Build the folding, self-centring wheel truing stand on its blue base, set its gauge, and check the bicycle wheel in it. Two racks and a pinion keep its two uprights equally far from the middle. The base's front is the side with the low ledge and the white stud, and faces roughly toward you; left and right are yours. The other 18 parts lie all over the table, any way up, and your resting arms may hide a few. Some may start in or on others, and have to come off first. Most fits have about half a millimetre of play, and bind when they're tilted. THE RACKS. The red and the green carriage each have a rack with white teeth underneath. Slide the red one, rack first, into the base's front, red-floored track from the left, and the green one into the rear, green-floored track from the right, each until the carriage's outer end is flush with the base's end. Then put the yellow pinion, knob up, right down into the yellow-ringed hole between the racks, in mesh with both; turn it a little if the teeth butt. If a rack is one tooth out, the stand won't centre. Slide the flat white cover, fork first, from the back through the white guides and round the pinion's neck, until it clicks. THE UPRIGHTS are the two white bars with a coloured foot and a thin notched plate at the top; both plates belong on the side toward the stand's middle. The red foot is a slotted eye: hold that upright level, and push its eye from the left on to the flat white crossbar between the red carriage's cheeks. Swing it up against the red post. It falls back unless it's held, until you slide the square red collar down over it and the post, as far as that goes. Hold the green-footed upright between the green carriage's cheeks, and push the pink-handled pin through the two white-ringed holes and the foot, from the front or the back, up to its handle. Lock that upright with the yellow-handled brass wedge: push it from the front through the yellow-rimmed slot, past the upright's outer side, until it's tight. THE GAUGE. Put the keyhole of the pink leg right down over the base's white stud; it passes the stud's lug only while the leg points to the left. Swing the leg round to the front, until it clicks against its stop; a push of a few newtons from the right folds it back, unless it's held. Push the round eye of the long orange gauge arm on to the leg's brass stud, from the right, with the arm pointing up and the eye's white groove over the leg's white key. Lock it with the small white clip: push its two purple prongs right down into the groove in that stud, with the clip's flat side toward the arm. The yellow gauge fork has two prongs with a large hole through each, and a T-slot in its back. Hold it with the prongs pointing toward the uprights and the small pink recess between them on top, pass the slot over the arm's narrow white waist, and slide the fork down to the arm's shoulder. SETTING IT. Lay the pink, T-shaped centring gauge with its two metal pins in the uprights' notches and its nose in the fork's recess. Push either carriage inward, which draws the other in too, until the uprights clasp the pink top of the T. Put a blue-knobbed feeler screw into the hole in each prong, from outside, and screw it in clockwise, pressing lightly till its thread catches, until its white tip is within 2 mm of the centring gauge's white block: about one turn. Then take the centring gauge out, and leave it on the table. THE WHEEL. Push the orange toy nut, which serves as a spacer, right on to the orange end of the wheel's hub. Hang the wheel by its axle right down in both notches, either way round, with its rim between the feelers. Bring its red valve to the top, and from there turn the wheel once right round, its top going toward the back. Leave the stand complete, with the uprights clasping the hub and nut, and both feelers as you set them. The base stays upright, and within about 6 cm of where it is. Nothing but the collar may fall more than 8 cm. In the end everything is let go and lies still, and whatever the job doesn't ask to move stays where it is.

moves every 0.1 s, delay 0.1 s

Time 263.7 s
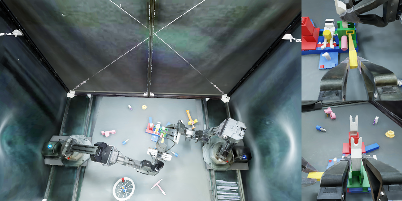C564 R532794337408527528529500596016 L531804318525550583596500472012

L501500503
hold
hold
hold
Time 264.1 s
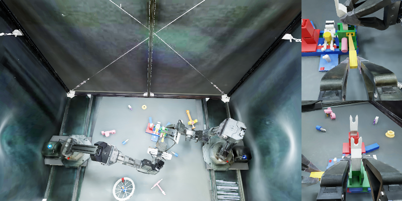C564 R532794337408527528529500596016 L532803319524550583596500472012

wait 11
L500500502
L501500503501500499490
L502501509
L504501513
L503501518
L503501518
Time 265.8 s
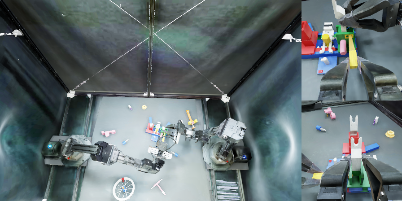C564 R532794337408527528529500596016 L533803322525549583596499471012

L502501514
L502500511
L502500510
L502501509
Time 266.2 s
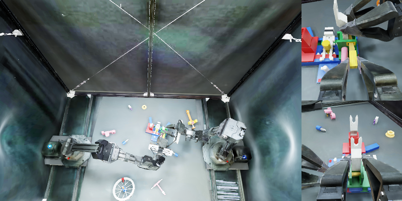C564 R532794337408527528529500596016 L533804325525549584596499472012

L502501511
L503500508
L502500508
L501500505
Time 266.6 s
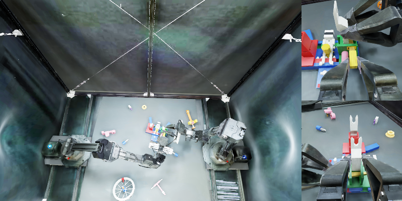C564 R532794337408527528529500596016 L534804327525549584596500472012

L502499505
L502500504
L501501505
L501500504
L501500504
L501500505
L501500504
L501499504
L501500504
L501500504
L501500504
L501499504
L501500504
R500500499500500500521 L500500503
R501500500500500500521 L500500501
R506499498500500500518 L500500501500500499514
R512497497 L499501501500499500509
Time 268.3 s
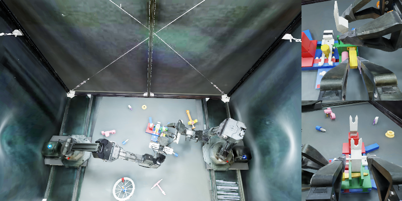C564 R531794337408527528529500596036 L534804327525549583596499471013

R521493494 L497497498500499500506
R526493493 L495495492
R525493494 L495493488
R517497495 L496494488
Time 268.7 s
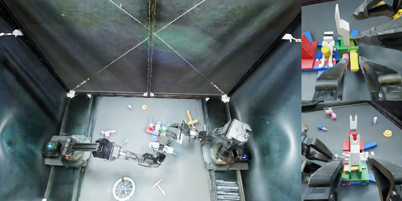C564 R538791336408526528529499596037 L534804329524549584596500472020

R509499496 L496491485
R504501497 L496489481
R503502498 L495486480
R503502498 L496484481
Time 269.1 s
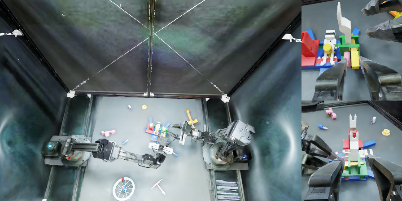C564 R540791335408526528529499596037 L533803327524549584596500473020

R503502499 L496484482
R502501499 L496485484
L496485484
L496486484
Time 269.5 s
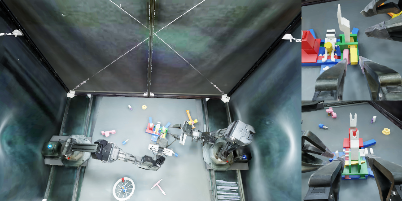C564 R541791335408527528529500596037 L533801324524549584596500473020

L497488486
L497490488
L497491490
L497491490
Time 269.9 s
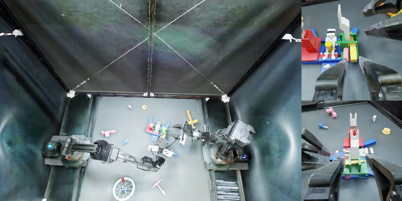C564 R541791335408527528529500596037 L532800323524549584596500473020

L497491490
L497492491
L498493491
L499497495
L499499498
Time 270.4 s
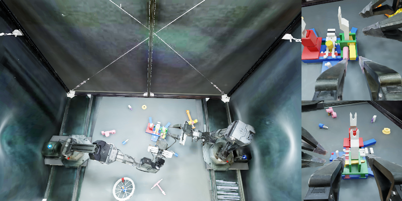C564 R541791335408527528529500596037 L532798320525549584596499472020

hold
hold
L495493497498503502500
L490488491496507503500
L476479490492512506505
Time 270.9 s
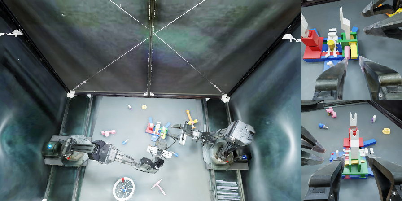C564 R541791335408527528529500596037 L530796320526551582595501469020

L465474491490515507505
L460476497491514507511
L460482501492512506509
L462489503493511506505
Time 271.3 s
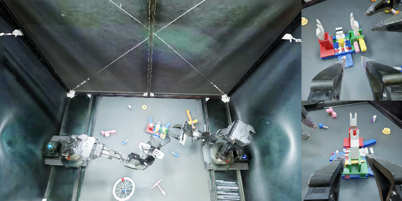C564 R541791335408527528529500596037 L517786317535561571588504453032

L462492506493510506507
L461494510494509506506
L462495512494508506500
L462497511494508506505
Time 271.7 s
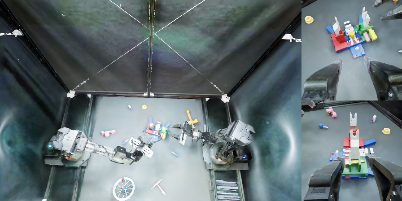C564 R541791335408527528529500596037 L504781318540568561581505441039

L460500511494508506505
L460502511494508506500
L461505511494508506500
L460506511494508506500
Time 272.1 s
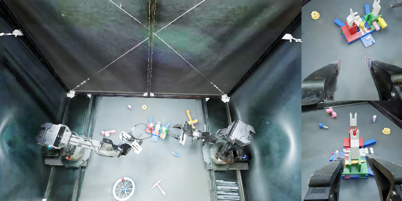C564 R541791335408527528529500596037 L490778321543574552573505432043

L461508511494507507500
L461510510493507507500
L460511510493507507500
L461512511493507506500
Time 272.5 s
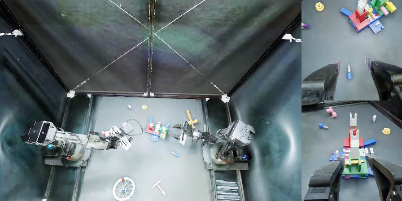C564 R541791335408527528529500596037 L478777324543579543566505425043

L462513510493507506500
L462515510493507507500
L465516509493506506500
L464517509493506506500
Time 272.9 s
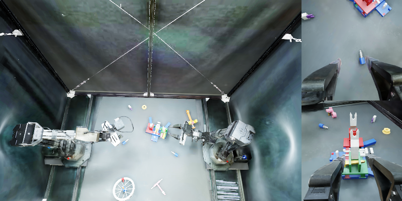C564 R541791335408527528529500596037 L462779328543585532555504417043

L464520509492507507500
L472517507493505506500
L471520507493504506500
L468523506492506507500
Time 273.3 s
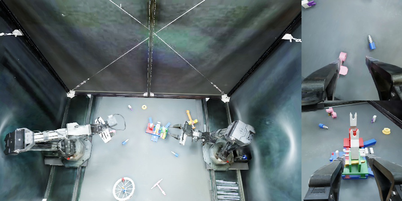C564 R541791335408527528529500596037 L450782331541588524546502411043

L475519506493504505500
L475521507492503506500
L472525505491506507500
L477522506492503506500
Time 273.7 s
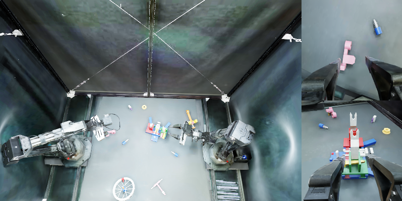C564 R541791335408527528529500596037 L440787333538591515536501407043

L477524505491503505500
L479526503492506505500
L478527504491504506500
L485522502492501505500
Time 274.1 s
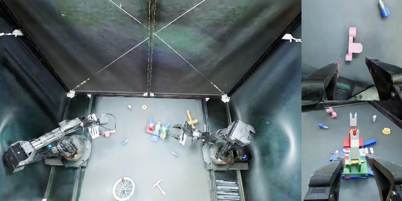C564 R541791335408527528529500596037 L432793335534594508529498404043

L490521500492502505500
L493521499492503505500
L493521500492503505500
L494520499493502504500
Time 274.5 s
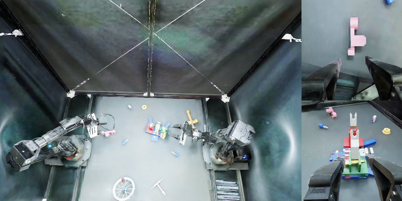C564 R541791335408527528529500596037 L429797335531595503524495403043

L495518499494501504500
L496517499494501504500
L496516499494501504500
L496516500494500503500
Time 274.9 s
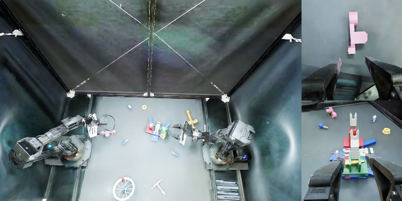C564 R541791335408527528529500596037 L428801335528596499519493402043

L496514500494500503500
L498512499495499502500
L499509498495498502500
L499508498496498502500
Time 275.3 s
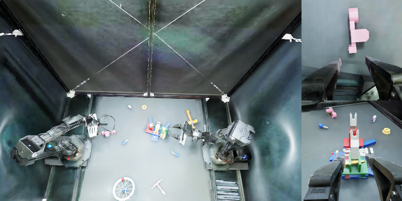C564 R541791335408527528529500596037 L427802336527596497517492402043

L499508499496498502500
L499508498496498502500
L500505500497498501500
L500503501
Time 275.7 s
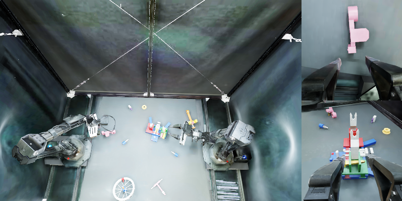C564 R541791335408527528529500596037 L427804335526596494518489402043

hold
hold
hold
hold
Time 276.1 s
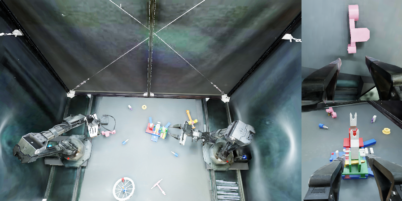C564 R541791335408527528529500596037 L427805335525597494519489403043

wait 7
L503508499
L504515498
L504518496
L501515493
L500514492
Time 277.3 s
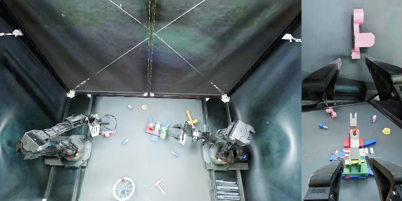C564 R541791335408527528529500596037 L429808337527596495520490403043

L500513492
L500512492
L500512492
L498510492
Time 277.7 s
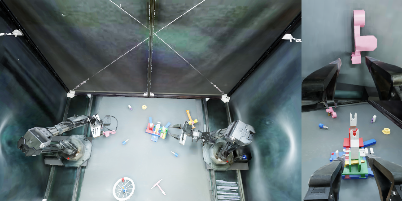C564 R541791335408527528529500596037 L430812336527596495520490403043

L498510493
L499510492
L499508493
L498506492
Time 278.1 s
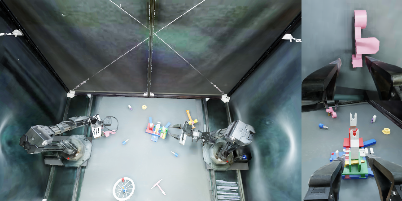C564 R541791335408527528529500596037 L430814336527596495521490403043

L497504492
L497503492
L497503492
L496504492
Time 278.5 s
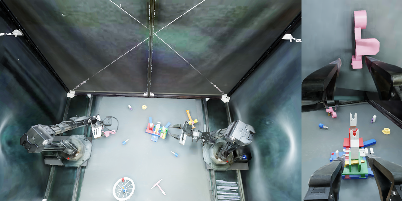C564 R541791335408527528529500596037 L430814336526596495520489403043

L498502495
L499501497
L499501498
hold
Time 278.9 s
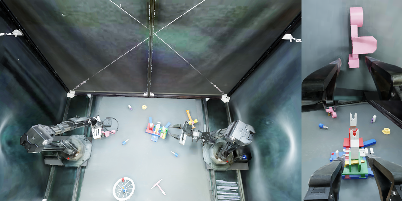C564 R541791335408527528529500596037 L430815334526596494519489403043

hold
hold
L500500500500499500460
L500500500500499500460
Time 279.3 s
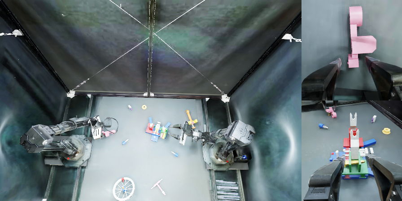C564 R541791335408527528529500596037 L429815334526596494519489403030

L500500500500499500470
L500500500500499500485
L500500501500499500485
L500500500500500500485
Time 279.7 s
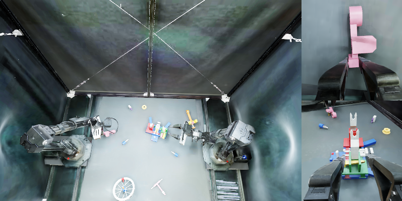C564 R541791335408527528529500596037 L429815334526596494520489403016

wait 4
R497498497500498500500 L500495500
R495497493501497499500 L500491499
R490493487501494499500 L501481501
R485492482502493498500 L502474502
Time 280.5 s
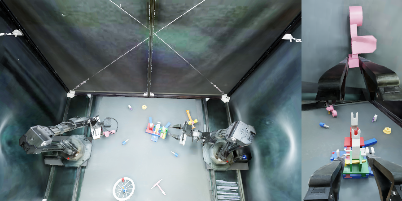C564 R540791333408528526527499596037 L429813334525597493520488403016

R479488478502491498500 L508470500498500498490
R475487475502490497500 L514469497495500498490
R473486474501490496500 L525473491493500497490
R473487473500490495500 L533478485492500497490
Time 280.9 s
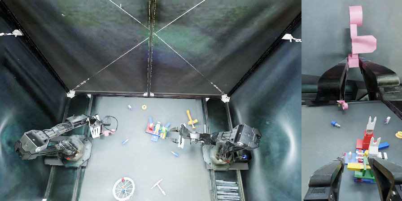C564 R534789325407533516516497599037 L432804331526596488521482404016

R474487474499490495500 L536482484493500496490
R474487472499491494500 L536487483493500497490
R474485469499492493500 L537490483493500497490
R473484465499491492500 L538491482493500497490
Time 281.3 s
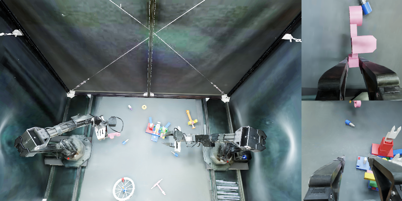C564 R527786315409542506506498600037 L443800325528594480521473406016

R473483464499493490500 L539492481493500497490
R475483465499496488500 L541493482493500497490
R476481466499497488500 L540493482494499497490
R478479468500500489500 L540494482494499497490
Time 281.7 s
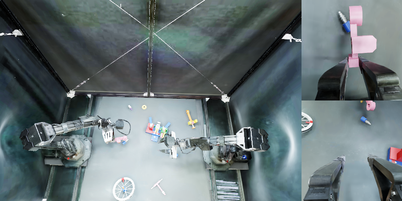C564 R520783303417556499500502600037 L455798317530591471521465409016

R480479472502503488500 L541495481493500497490
R482479475502504489500 L540495482494500497490
R485483478501507490500 L540497482493499497490
R485482482501510492500 L541498481493499496490
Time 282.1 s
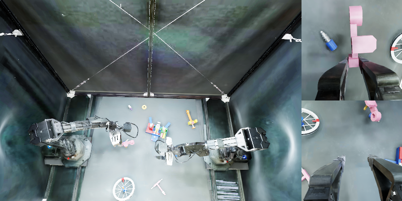C564 R515778295427568504507501600037 L467798310531588464521457412016

R485482485503510493500 L540498482493499496490
R486482487504511494500 L538506482491499496490
R486482488504513496500 L537514483490499495490
R487483490503512497500 L532515487491499495490
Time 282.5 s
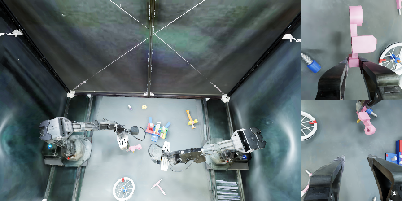C564 R512775291436575517522497597037 L478802303534583455520447418016

R487482491504514498500 L521507493495499496490
R486482492505517499500 L512499498498500497490
R485482492506519501500 L509495502
R485483492506520502500 L507495502
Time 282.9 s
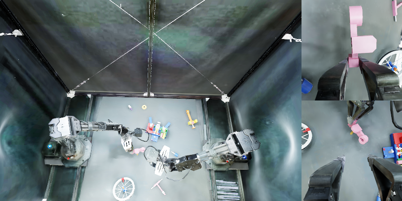C564 R509772288444576533542492590037 L482805301535580452521443421016

R485484493506520504500 L507494502
R486486494507520506500 L506494501
R487488495507519507500 L505496501
R487490495507519508500 L502497500
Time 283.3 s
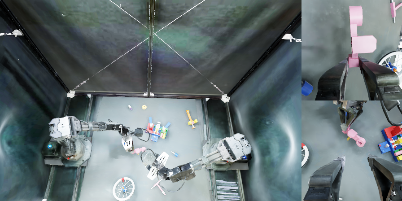C564 R506770287453572551564488576037 L483804301536580452519443420016

R486492495507519509500 L502498501
R486494496508519510500
R486498496508517511500
R486501496509517511500
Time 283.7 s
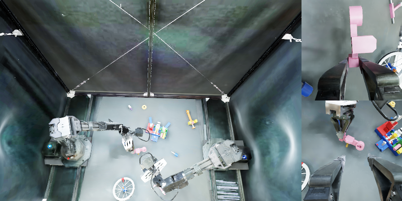C564 R503772286461563567581489557037 L484804301537580452519443420016

R485505498509517512500
R486509499510517512500
R485514502510515513500
R485518504510514513500
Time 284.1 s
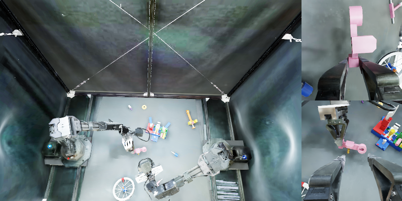C564 R499779287471551581593494537037 L484804301537580452519443420016

R487519505508510511500
R489515506507508509500
R490510506505506507500
R492502505503504505500
